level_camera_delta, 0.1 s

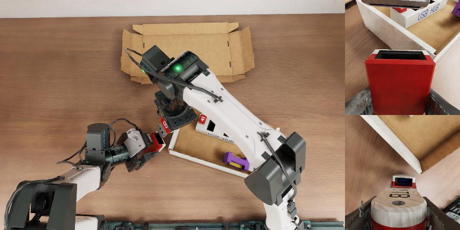R -11 710 255, -11 99 -4, 46 1 -89, 46. L -76 846 217, 77 53 36, 44 -3 -90, 52. Camera 886, -1 94 35, 100 1 0

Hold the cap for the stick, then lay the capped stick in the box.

R500508502500501496489 L495514494496497504459
